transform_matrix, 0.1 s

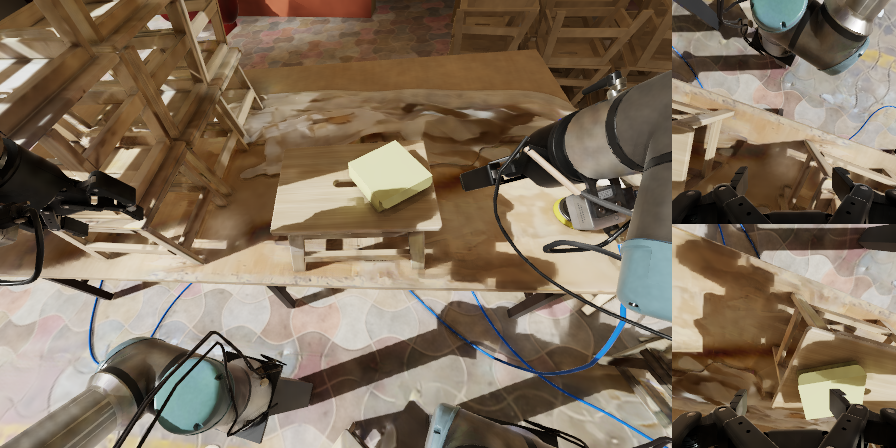R 414 -142 393, 48 27 -84, -48 88 1, 87. L 213 445 418, 18 6 -98, -46 89 -3, 88. Camera 71 4 750, 50 20 -84, 22 -97 -10
right matrix: -0.738 -0.477 0.477 0.414 -0.395 0.879 0.268 -0.142 -0.547 0.010 -0.837 0.393; gripper: 0.087
left matrix: -0.869 -0.460 0.181 0.213 -0.458 0.887 0.057 0.445 -0.187 -0.033 -0.982 0.418; gripper: 0.088

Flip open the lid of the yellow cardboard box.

right matrix: -0.633 -0.640 0.437 0.429 -0.525 0.769 0.365 -0.054 -0.569 0.001 -0.822 0.381; gripper: 0.088
left matrix: -0.783 -0.620 0.055 0.157 -0.619 0.785 0.039 0.496 -0.067 -0.003 -0.998 0.420
